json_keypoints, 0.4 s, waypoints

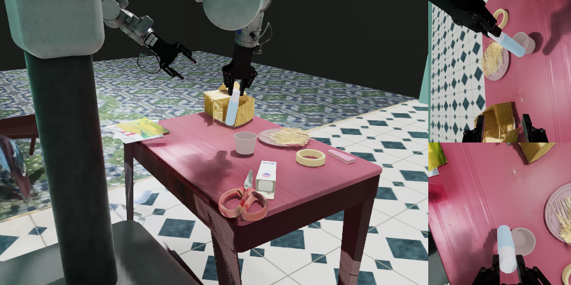R 419 -51 176, 3 28 -96, 92 -38 -8, 22. L 370 121 216, 56 -57 -60, -70 7 -72, 52. Camera -217 -855 429, 54 76 -37, 82 -58 0
{"right": {"points": [415.3, -85.0, 291.0, 399.7, -43.3, 177.7, 438.4, -59.1, 174.3]}, "left": {"points": [302.4, 189.6, 288.3, 344.7, 124.1, 190.4, 394.4, 118.7, 241.5]}}

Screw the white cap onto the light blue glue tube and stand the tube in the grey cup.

{"right": {"points": [440.3, -68.6, 289.4, 432.1, -66.4, 169.2, 451.7, -70.2, 169.5]}, "left": {"points": [302.4, 189.3, 288.5, 344.4, 123.8, 190.3, 394.6, 118.5, 241.9]}}
